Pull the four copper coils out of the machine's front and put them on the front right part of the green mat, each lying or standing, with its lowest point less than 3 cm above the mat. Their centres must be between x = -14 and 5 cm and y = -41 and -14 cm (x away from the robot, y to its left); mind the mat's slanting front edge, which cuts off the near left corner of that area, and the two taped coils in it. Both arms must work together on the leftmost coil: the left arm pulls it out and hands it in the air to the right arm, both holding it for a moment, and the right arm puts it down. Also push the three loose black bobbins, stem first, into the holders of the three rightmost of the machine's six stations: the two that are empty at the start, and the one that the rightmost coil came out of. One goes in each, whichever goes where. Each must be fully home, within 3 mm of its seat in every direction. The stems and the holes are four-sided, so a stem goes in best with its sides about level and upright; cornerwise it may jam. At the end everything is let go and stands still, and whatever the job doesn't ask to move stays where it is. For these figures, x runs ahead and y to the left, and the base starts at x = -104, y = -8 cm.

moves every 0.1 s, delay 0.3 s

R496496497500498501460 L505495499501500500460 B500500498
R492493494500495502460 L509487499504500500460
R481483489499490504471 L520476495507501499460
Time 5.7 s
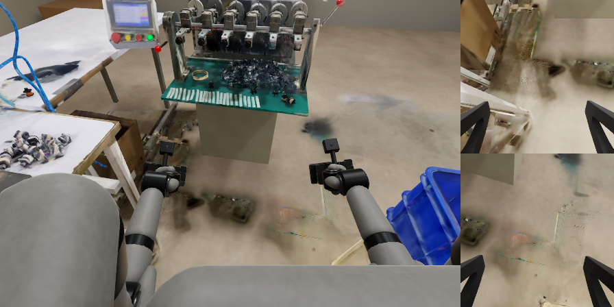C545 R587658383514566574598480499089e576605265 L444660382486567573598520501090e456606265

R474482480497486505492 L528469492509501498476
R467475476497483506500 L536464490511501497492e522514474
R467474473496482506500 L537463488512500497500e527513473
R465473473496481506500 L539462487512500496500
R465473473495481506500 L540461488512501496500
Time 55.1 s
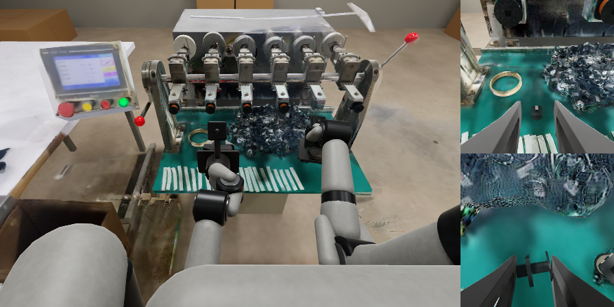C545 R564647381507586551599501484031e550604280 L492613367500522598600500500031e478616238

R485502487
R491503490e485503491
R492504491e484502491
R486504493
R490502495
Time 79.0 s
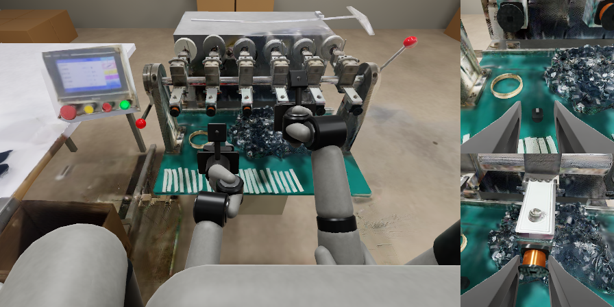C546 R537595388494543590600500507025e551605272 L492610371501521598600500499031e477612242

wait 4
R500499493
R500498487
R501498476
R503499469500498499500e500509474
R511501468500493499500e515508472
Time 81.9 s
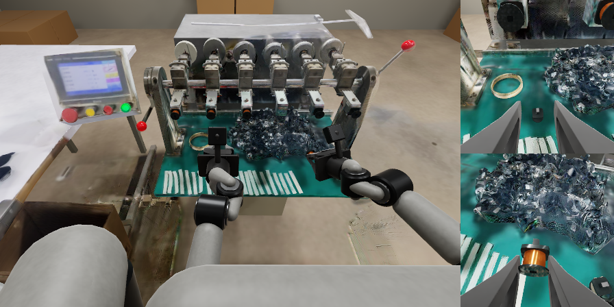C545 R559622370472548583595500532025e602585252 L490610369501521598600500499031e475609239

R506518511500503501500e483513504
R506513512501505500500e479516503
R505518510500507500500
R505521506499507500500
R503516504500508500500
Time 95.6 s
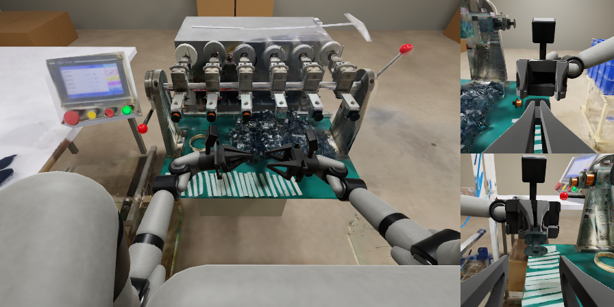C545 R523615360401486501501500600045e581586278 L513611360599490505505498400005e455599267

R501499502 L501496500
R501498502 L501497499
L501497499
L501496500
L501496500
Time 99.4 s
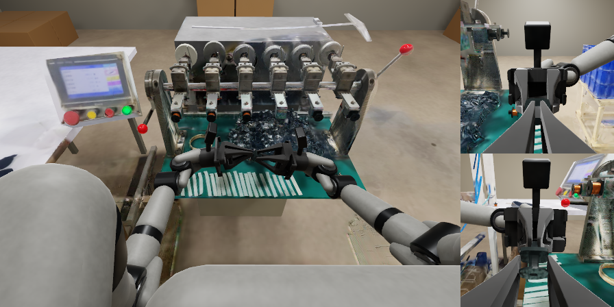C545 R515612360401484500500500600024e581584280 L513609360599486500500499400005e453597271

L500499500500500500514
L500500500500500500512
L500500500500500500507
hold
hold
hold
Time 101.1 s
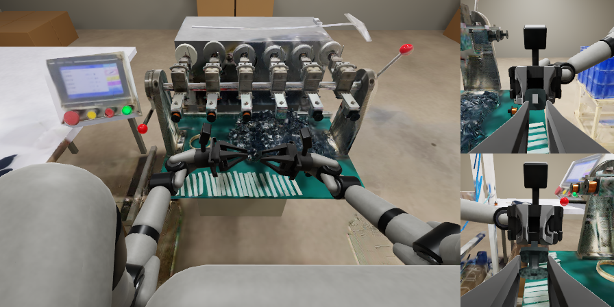C545 R519612361401485502502500600024e583584279 L508609360599485499499500400016e451597271

R506499501497518492500 L483496503498484506500
R507499502497518491500 L480499503497482508500
R506499502497518492500 L481499503497482508500
R506499502496518492500 L482498503497482508500
R505500500495518492500 L482498502496482508500
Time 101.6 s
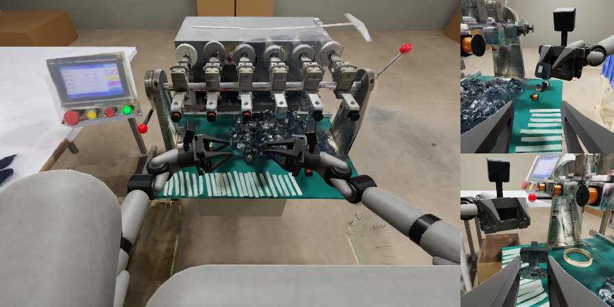C545 R523607364406494533533499594024e596579270 L496606363597494524524500403044e440596262

R506498501495518493500 L481498502495483508500
R506498502495518493500 L482498503495483507500
R505498502495517493500 L482498504495482507500
R504497502495517493500 L482497503495482507500
R505496502495518494500 L481497502495482507500
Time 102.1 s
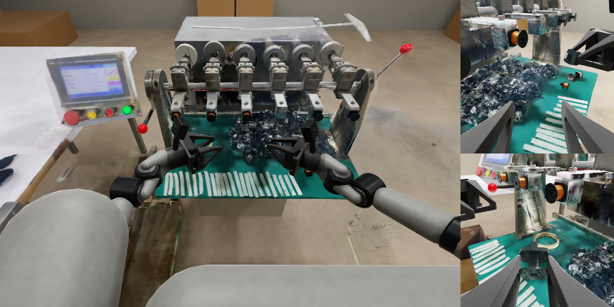C545 R525605366420506559559500581024e603573266 L488604365586506550550499414044e436596251

R504494502495518495500 L481496503495482507500
R505493503494518495500 L482496503494482506500e498498494
R504493503494518496500e493512498 L481495504494482505500e498498497
R503491503494518496500e477543483 L481494503494483505500
R502492503494518498500 L482493503494483504500
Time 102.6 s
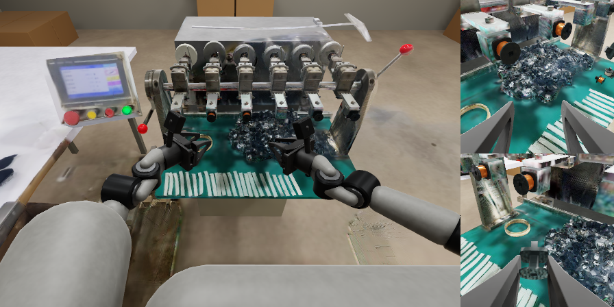C545 R528605367444520580582500557024e604573264 L479602368565520574575499434044e435597245

R500500497492518500500 L482491503494482503500
R499503495491519501500e416563473 L482491504494482503500
R502495500493518501500e418542486 L484489504494482502500
R504491504494517501500 L484488504494482502500
R505489512496513501500 L485489504494483501500e517504518
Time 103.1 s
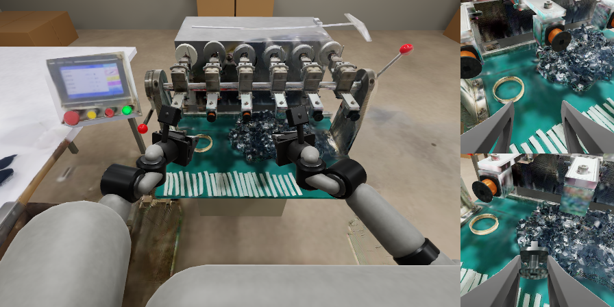C545 R530602370473533590596498529024e586593257 L469601370536535586592499461044e438598245

R505490515497509501500e463503513 L486489504495485501500e519504518
R505496512498505500500 L492492502497491501500
R503497510 L494495504498493500500
R505498510 L492496506497493501500
R505499510e483499505 L493495507498494501500e522503514
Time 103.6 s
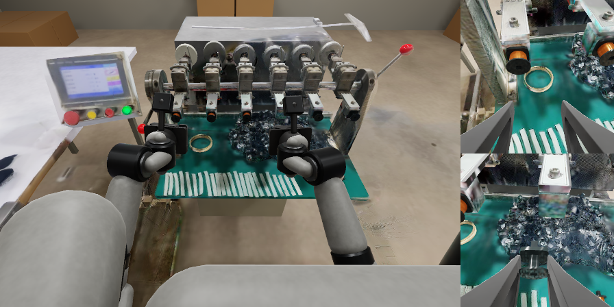C545 R532599374493541591600501507024e558605257 L461598372511545589599499489044e446601253

R502498506e479500501 L494498504498496501500e520504509
L499500504
R501504498 L500501505
R502503498 L498501506499499501500
R502502498e485500496 L498499507e510500507
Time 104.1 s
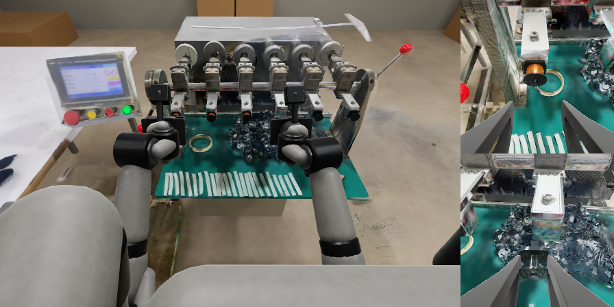C545 R533596379493539592600501507024e551604260 L459595375502547588600499498044e454603259

R501501499e482501495 L498499505e512501506
R499500499
R498497500
R501498500 L498502499
R501497500 L498502499
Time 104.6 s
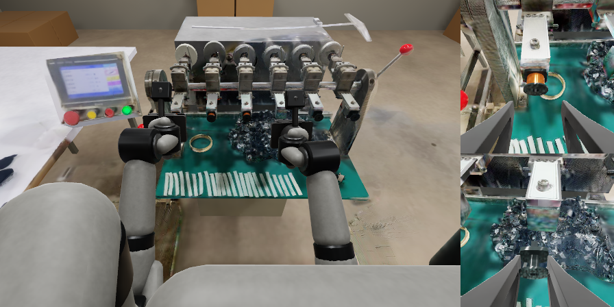C545 R534599378495542591600500506024e547605258 L458595378501547589600500499044e457603261

L498501499
hold
hold
hold
hold
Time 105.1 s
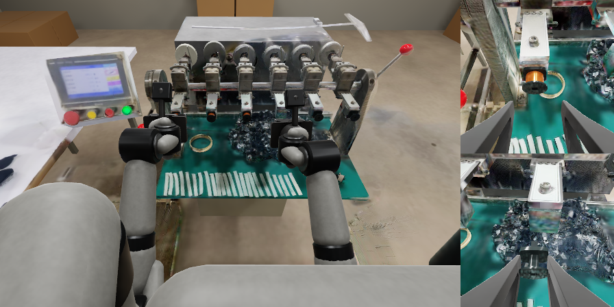C545 R534598378494541591600501506024e547605258 L458596378501547588600500499044e457603261

R501499501
R501498503
R502498503
R502499504e491498502
R504499504e490498503
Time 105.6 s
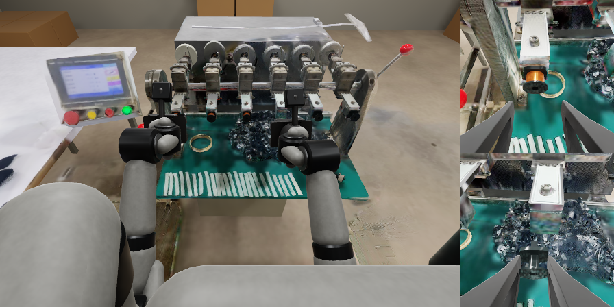C545 R533598378494541591600501507024e547605258 L458596378501547588600500499044e457603261

R503499504
R503501503
R504501503
R503502503
R503502503
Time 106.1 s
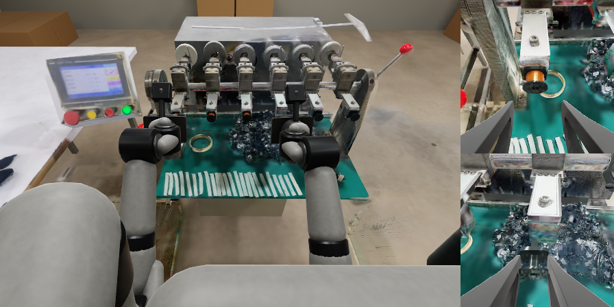C545 R534596380493540591600501507024e544604259 L458596378501547588600500499044e457603261

R501501503
R501502503e494498502
R501502502e494498502
R501502501
R501503500
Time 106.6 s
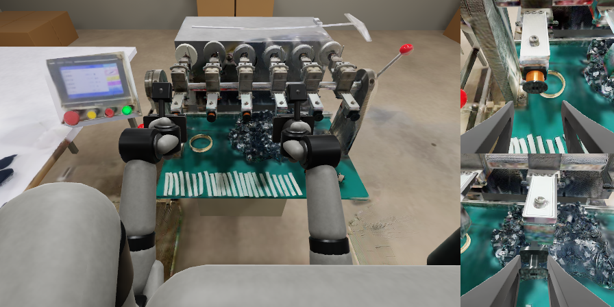C545 R535595381494540591600500507024e544604260 L458596378501547588600500499044e457603261

R500502500
R500503500
hold
hold
hold
hold
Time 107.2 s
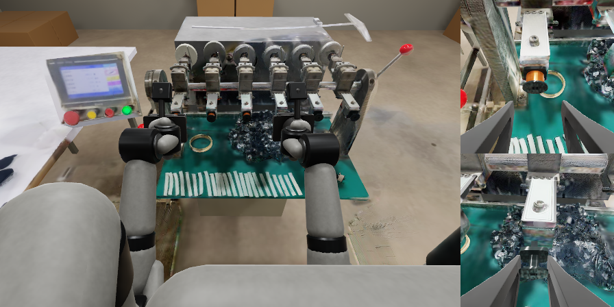C545 R535595381494540591600500507024e543604261 L458596378501547588600500499044e457603261

R501498502
R501498503500501499500
R501499503
R501498503
R502495503
R503496503
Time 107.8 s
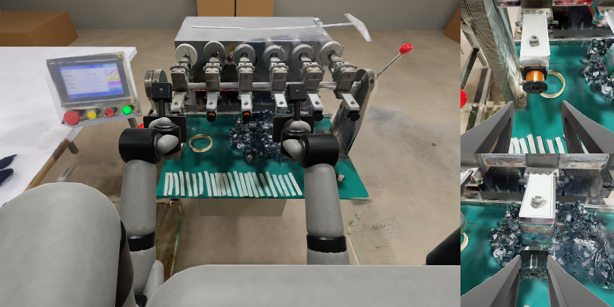C545 R535597381494542591600500506024e543604261 L458596378501547588600500499044e457603261

R502497503
R501498503
R500497504
R500498504
R501499503
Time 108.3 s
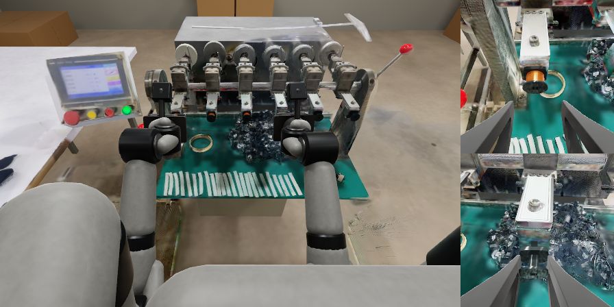C545 R536596382495541591600500506024e543603262 L458596378501547588600500499044e457603261

R501500503
R501500502
R501500502
R501500502
R501500502
R501500502
R501500502
R501500502
R501500502
R501500502
R501500502
R501500502
R501500499
R501500496
R500499494
R498497494
R499497497
R501497500
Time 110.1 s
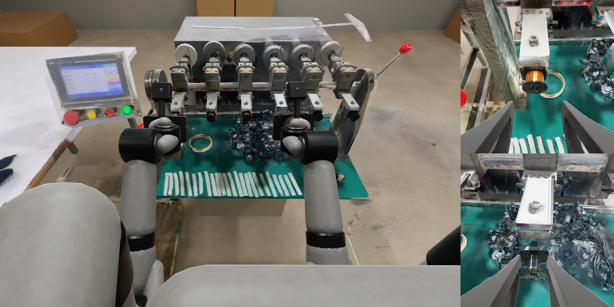C545 R536596382495542591600500506024e543603262 L458596378501547588600500499044e457603261

R503496502
R502496502
R503497502
R503497503
R502498503
R500498503
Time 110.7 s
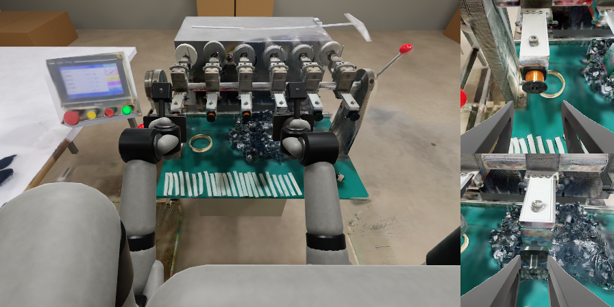C545 R535596382494541591600501506024e543603262 L458596378501547588600500499044e457603261

R500498503
R500497504
R500497503
R500498503
R501499502
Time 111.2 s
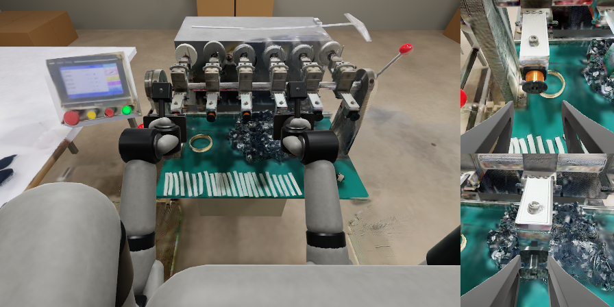C545 R536596382495542591600500506024e543603262 L458596378501547588600500499044e457603261

R501499502
R500499502
R500499502
R501499502
R500498502
R500498502
R501499502
R501498502
R500498502
R501499502
R501499499
R500498496
R498499494
R496498494
R496498495
R501498498
R504495501
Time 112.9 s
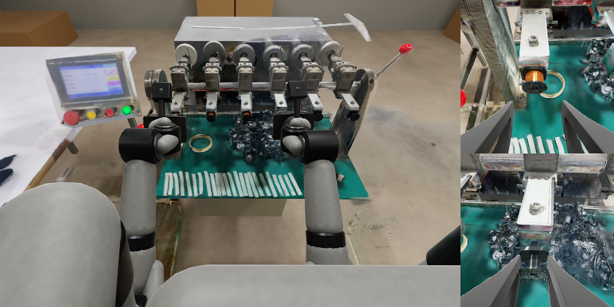C545 R535596382494542591600501506024e543603262 L458596378501547588600500499044e457603261

R504494502
R504495502
R505496502
R504495503
R502494503
R502495503
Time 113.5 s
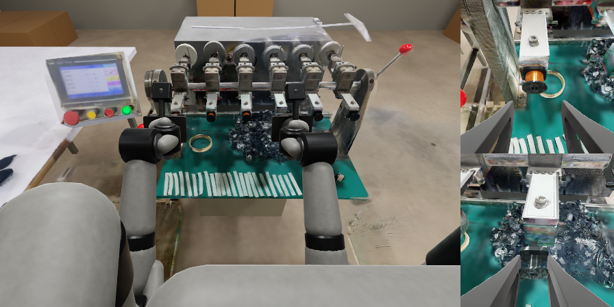C545 R535597381494542590600501506024e542603261 L458596378501547588600500499044e457603261

R501496503
R500498503
R499498503
R499498503
R499499503
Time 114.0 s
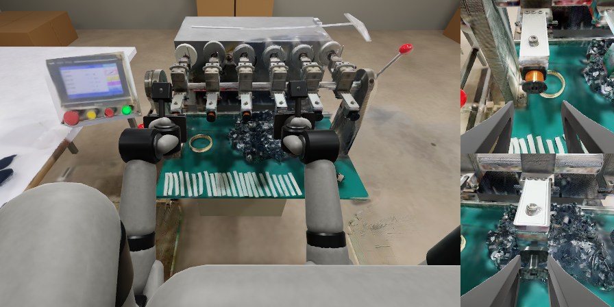C545 R536595382495542591600500505024e543603262 L458596378501547588600500499044e457603261

R499498501
R500498501
R500498501
R500498501
R500498501
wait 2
R500499503500502501500
R499499506500505500500
R500499506500504500500
R501500504
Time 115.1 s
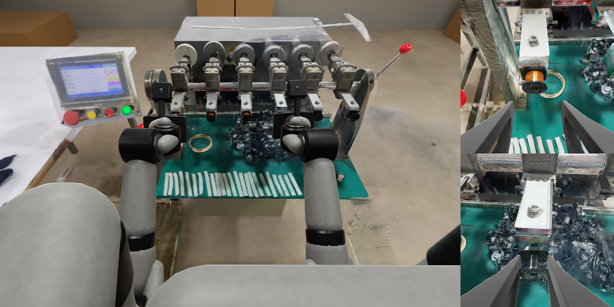C545 R536596384495542591600501505024e542603263 L458596378501547588600500499044e457603261

hold
hold
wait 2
R500500501500500499519
R500500501500500499519
R501499500500501499513
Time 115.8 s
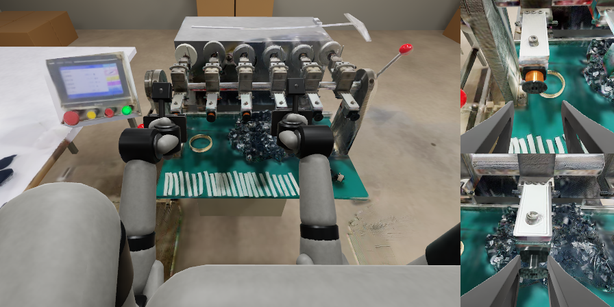C545 R536596385498542591600501502024e540602265 L458596378501547588600500499044e457603261

R501498500
hold
hold
hold
hold
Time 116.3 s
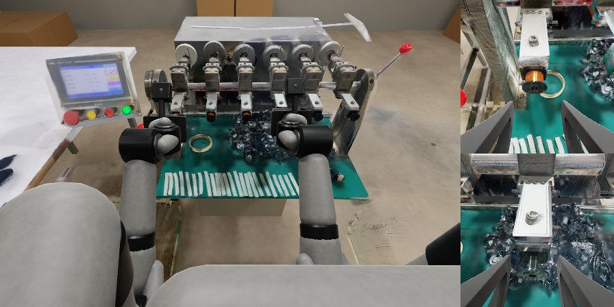C545 R536596385498542591600500502042e540602265 L458596378501547588600500499044e457603261

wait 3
R499499494500497500500
R499499488500495500500
R496498480500490501500
R493502474499487501500
R481505478498488501500
R469504484498489500500
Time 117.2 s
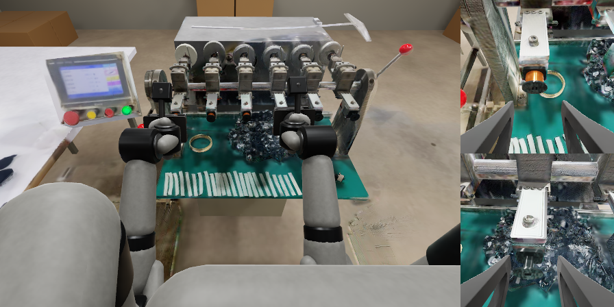C545 R537593384496540591600499505042e542603264 L458596378501547588600500499044e457603261

R459500490499489501500
R462501492498491501500
R466502494498493501500
R475502495498495500500
R481499500499496500500
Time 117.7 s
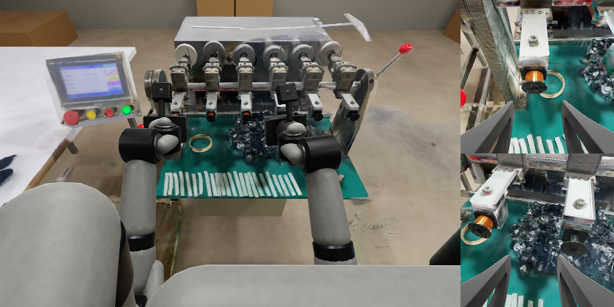C545 R525594376480541589598499522042e547604259 L458596378501547588600500499044e457603261

R483499502499496500500
R484500502499496500500
R486499501
R488499501500498501500
R492499500
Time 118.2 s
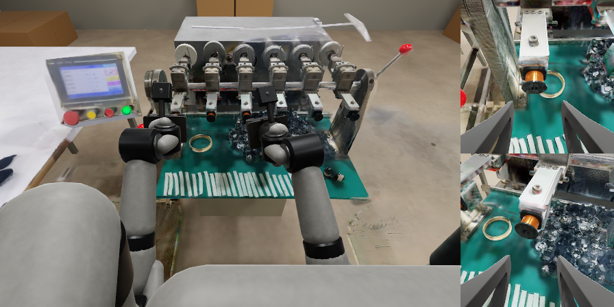C545 R514595375474543586595499530042e546604260 L458596378501547588600500499044e457603261

R497499503
R497499506e503497507
R497498507e504496509
R498498507500499500500
R499499504
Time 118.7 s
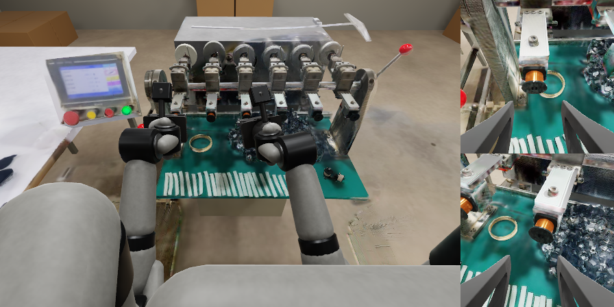C545 R509596376472544585595500532042e545603262 L458596378501547588600500499044e457603261

R499500502
R498500500
hold
R498499499
R498500499
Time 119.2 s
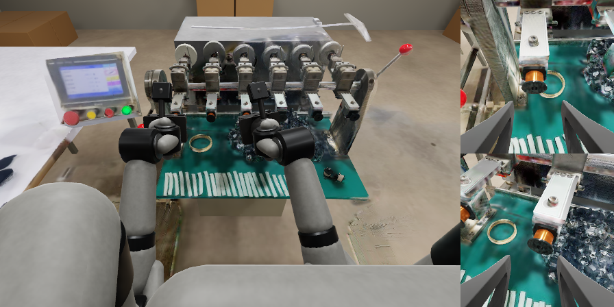C545 R509595378472544585595499532042e546602265 L458596378501547588600500499044e457603261

hold
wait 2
R499499505
R499499508
R499500509
R498498505
